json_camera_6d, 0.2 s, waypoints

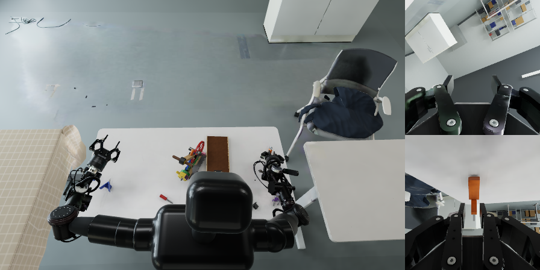R 414 108 1373, 21 -32 92, -96 -24 14, 25. L -452 24 1150, 32 -80 51, -81 -51 -28, 61. Camera 1267, 2 -54 -84
{"right": {"position": [0.414, 0.108, 1.373], "rotation": [-0.179, 0.917, 0.358, -0.961, -0.241, 0.137], "gripper": 0.025}, "left": {"position": [-0.452, 0.024, 1.150], "rotation": [-0.487, 0.326, 0.810, -0.813, -0.509, -0.283], "gripper": 0.061}}

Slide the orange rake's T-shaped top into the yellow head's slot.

{"right": {"position": [0.415, 0.104, 1.380], "rotation": [-0.177, 0.916, 0.360, -0.962, -0.238, 0.134], "gripper": 0.026}, "left": {"position": [-0.452, 0.024, 1.150], "rotation": [-0.487, 0.327, 0.810, -0.813, -0.509, -0.283], "gripper": 0.061}}
